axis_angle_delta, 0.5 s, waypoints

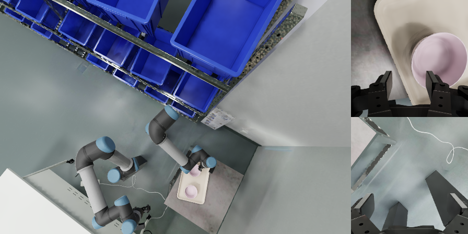R 335 -250 313, 4 0 -100, -67 -74 -3, 85. L 544 270 140, 2 -20 -98, 9 -97 20, 41. Camera 256 268 1509, -11 15 -98, 79 61 0

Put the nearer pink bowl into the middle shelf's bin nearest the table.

right position: 0.0 0.0 0.0
left position: -0.4 -2.5 -9.9; rotation: -0.40 0.57 -0.72 0.6
